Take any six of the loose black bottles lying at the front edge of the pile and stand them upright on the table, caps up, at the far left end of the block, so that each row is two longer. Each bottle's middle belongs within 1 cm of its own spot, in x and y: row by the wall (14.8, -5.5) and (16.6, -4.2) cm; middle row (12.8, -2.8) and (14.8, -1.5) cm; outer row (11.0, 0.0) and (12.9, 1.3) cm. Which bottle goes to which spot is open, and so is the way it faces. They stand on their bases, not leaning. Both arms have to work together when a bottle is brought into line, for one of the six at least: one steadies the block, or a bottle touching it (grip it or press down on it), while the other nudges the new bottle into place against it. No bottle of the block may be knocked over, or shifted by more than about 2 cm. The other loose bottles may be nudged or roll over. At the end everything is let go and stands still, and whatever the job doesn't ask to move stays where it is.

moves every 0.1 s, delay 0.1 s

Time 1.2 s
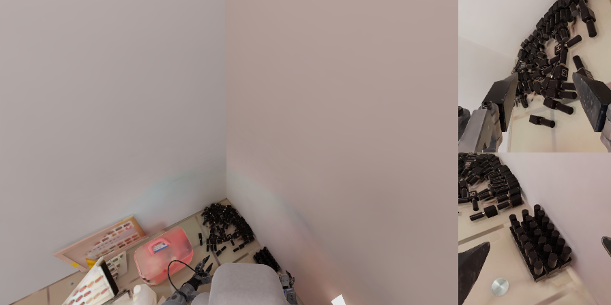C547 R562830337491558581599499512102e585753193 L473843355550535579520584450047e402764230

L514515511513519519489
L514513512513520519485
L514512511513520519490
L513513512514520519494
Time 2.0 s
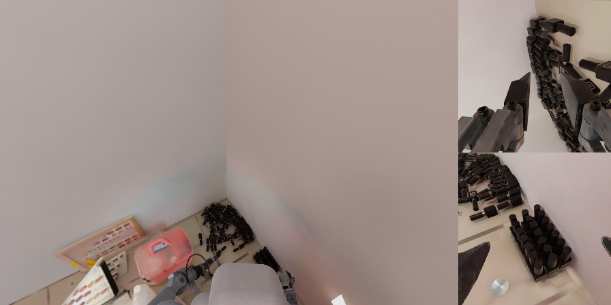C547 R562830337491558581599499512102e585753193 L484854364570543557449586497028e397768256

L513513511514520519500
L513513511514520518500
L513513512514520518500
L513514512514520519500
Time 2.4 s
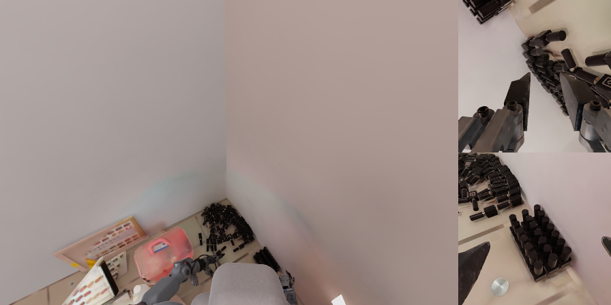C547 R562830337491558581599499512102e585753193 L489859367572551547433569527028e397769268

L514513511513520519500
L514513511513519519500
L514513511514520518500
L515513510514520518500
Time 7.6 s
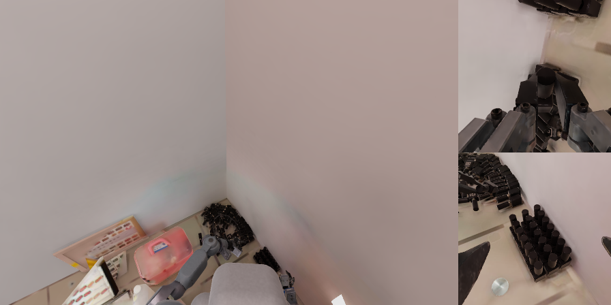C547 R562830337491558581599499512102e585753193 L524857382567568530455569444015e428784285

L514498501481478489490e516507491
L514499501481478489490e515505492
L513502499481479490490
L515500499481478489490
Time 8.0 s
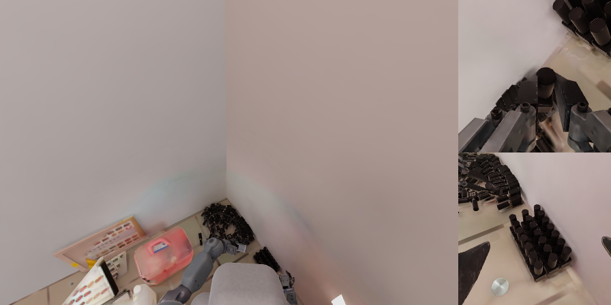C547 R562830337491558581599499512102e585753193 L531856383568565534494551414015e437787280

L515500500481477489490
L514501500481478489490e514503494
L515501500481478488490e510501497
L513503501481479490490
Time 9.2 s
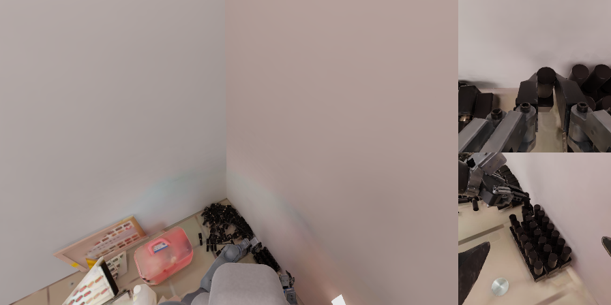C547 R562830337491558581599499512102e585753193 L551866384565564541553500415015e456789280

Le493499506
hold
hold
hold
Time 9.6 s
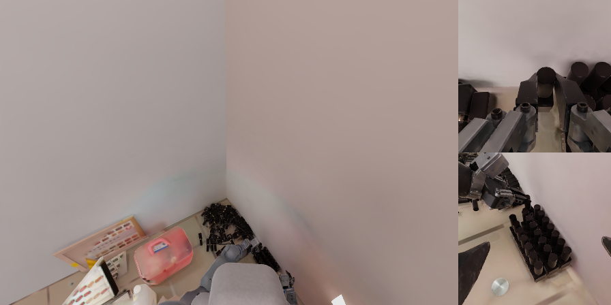C547 R562830337491558581599499512102e585753193 L550866385565564541553501415015e455789282

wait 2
L503502500
L506505499499500501490
L509506497e496497513
L509505498499501501490e493497515
L502508498500502502490
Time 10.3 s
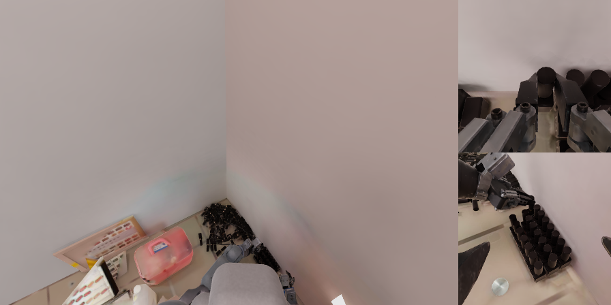C547 R562830337491558581599499512102e585753193 L553867384565564541554499416015e455788284

L500506500
L500505499
L501503500e490497511
L500503499500500501514e490497511
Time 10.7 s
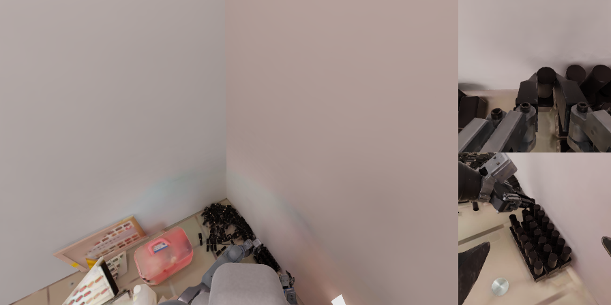C547 R562830337491558581599499512102e585753193 L554869384565565540554499416015e454788287

L498503500501501502507
L500502498
hold
hold
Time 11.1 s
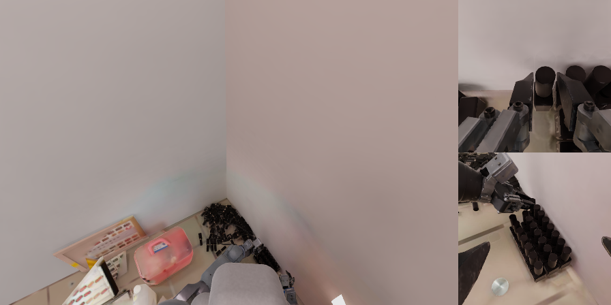C547 R562830337491558581599499512102e585753193 L554870384564565540553500415022e452787289

hold
L494494497
L490487494
L484484494502504503500
L480485495504508507500e465493510
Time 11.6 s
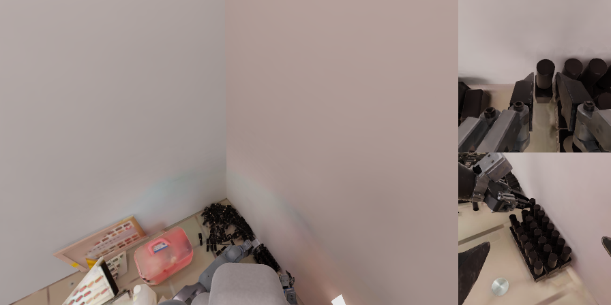C547 R562830337491558581599499512102e585753193 L550866382563567539551502414022e445786289

L469489498508515514500e457487523
L464490499512521519500
L462490500513522520500
L463491499512522521500
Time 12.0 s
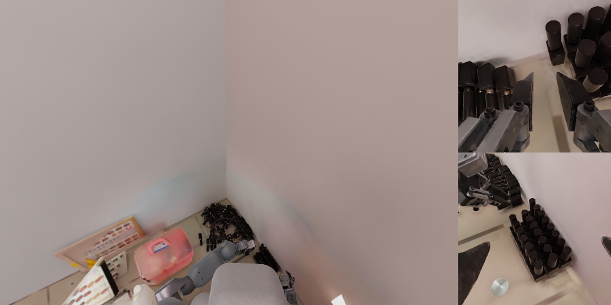C547 R562830337491558581599499512102e585753193 L536864381556576534529521407022e432782295

L462493498512522521500
L463494499512522520500
L462497498511522520500
L462498498511522521500
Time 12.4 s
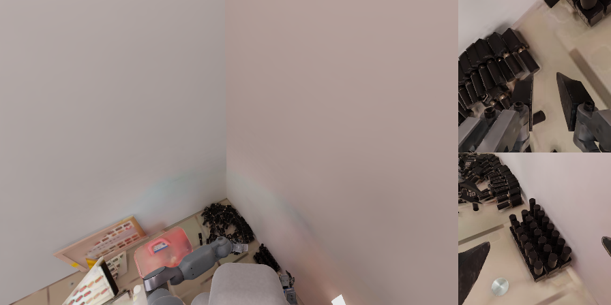C547 R562830337491558581599499512102e585753193 L519863380540586532489539409022e419772304

L462501497512522521500
L463503496511522520500
L462506494510522521500
L461506496511522521500e487487505
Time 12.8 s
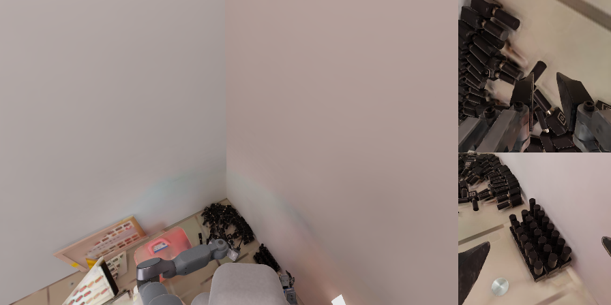C547 R562830337491558581599499512102e585753193 L502864379523590536449543426022e411763311

L463509495511522520500e489490501
L462512493510521520500
L461513493510521521500
L461513494511521521500
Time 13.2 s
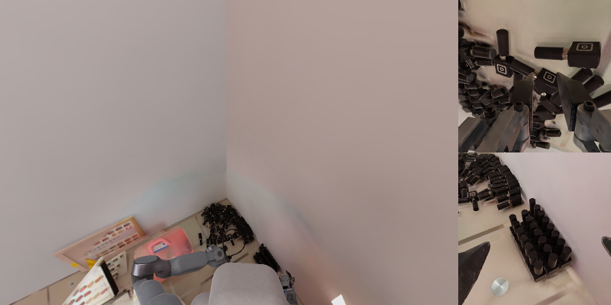C547 R562830337491558581599499512102e585753193 L483868378507587548414530458022e406757313

L463514494510522521500
L464515494510521522500
L475516501506512513500
L488520503501503504500e504507496
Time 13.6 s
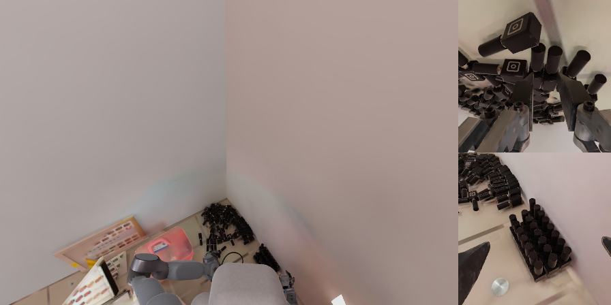C547 R562830337491558581599499512102e585753193 L470874376498581558401509485022e405755314

L496510506e503507496
L498504501
hold
hold
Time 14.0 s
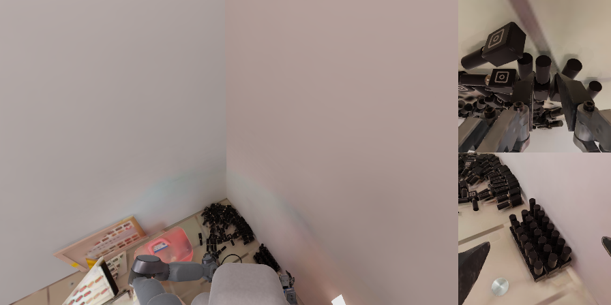C547 R562830337491558581599499512102e585753193 L469876377498581559401508485022e406757314

L499506505
L499513509500499500500
L497514510
L498512509
L497511508
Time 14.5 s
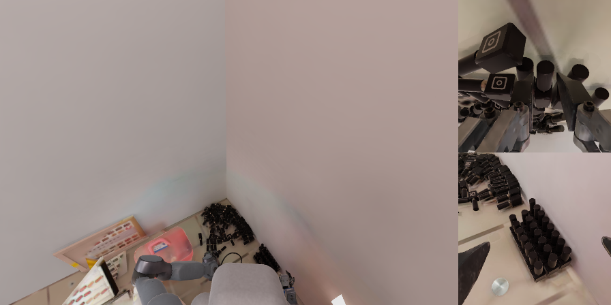C547 R562830337491558581599499512102e585753193 L469881381498581559402508485022e409759314

L499510507
L499506504499500500490
L501502502499500500490
L501500502500499500490
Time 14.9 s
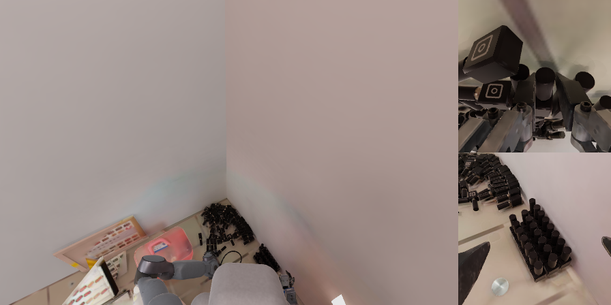C547 R562830337491558581599499512102e585753193 L469884383498581558401508485016e411760315

L501499502500499500493
L500499501500500500494
L500499501501500500494
hold
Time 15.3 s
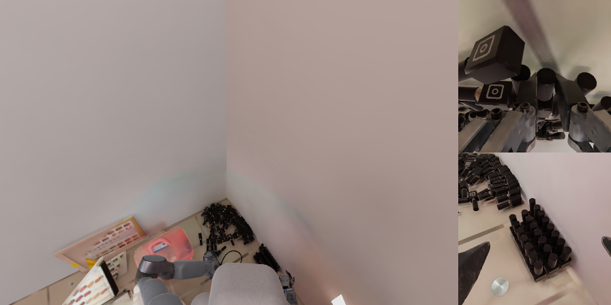C547 R562830337491558581599499512102e585753193 L470884383497581558402508484015e411760315

L502486501
L505472501
L515466503497495493490
L522468503495489487490
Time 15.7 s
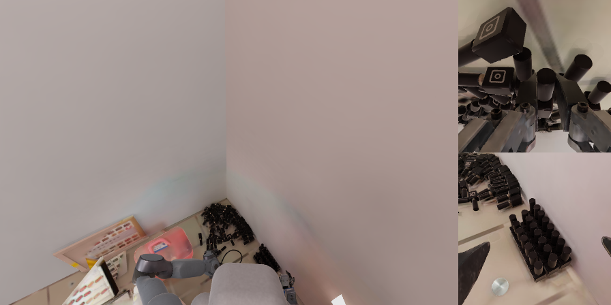C547 R562830337491558581599499512102e585753193 L471876382497583556403510480015e408757315

L526469505493485482490
L527471504492482479490
L526472506492480479490
L528475504491480479490
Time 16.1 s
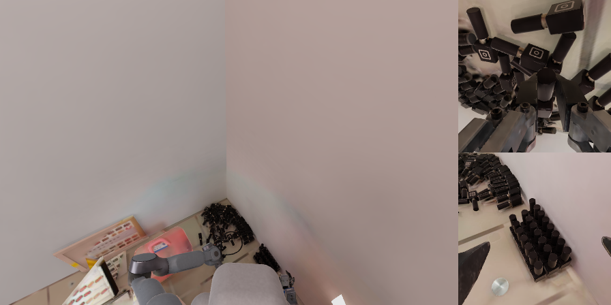C547 R562830337491558581599499512102e585753193 L481865383508588546417532454015e404756313

L529478505491481479490
L528481505492481479490e501514485
L530487504491480479490e505518483
L533491502490480478490
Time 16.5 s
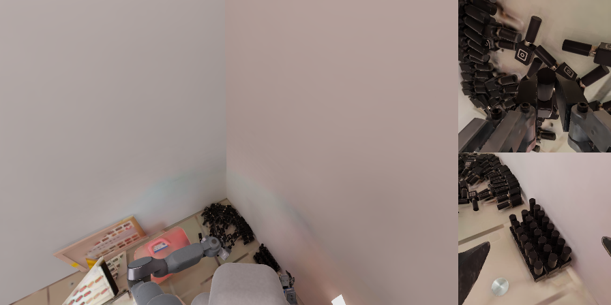C547 R562830337491558581599499512102e585753193 L492859384522589539442545432015e404759309

L533495505491480479490
L531499505491480480490
L533501503490480480490
L532502503490480480490
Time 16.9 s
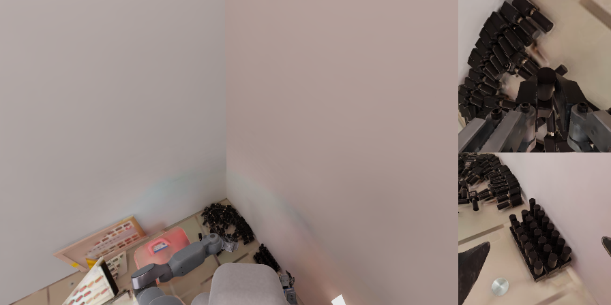C547 R562830337491558581599499512102e585753193 L507856385540584536480546414015e410768303

L532502503490480480490
L531503502490479479490
L531503503490479479490e530526472
L531504502489480480490
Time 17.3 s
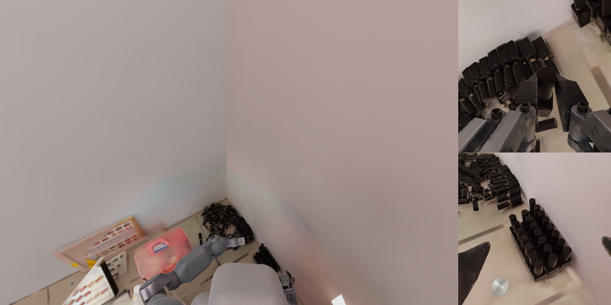C547 R562830337491558581599499512102e585753193 L522856387554575539520534408015e420777295

L532503502489480479490
L532503502490480479490
L528508501491483483490
L526512500492486486490
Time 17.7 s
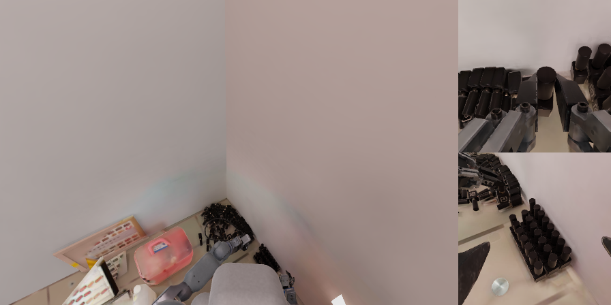C547 R562830337491558581599499512102e585753193 L536856388563562546552510415015e434785286

L520517502495492493490
L517522501498498498490e514499513
L515523504e510496520
L515524503
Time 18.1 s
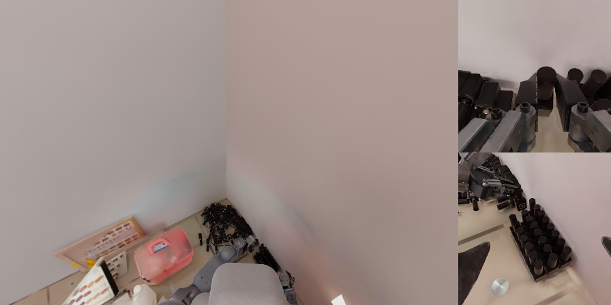C547 R562830337491558581599499512102e585753193 L546864390565558549560500420015e444787286

L510515500
L502506500
L498501502
hold
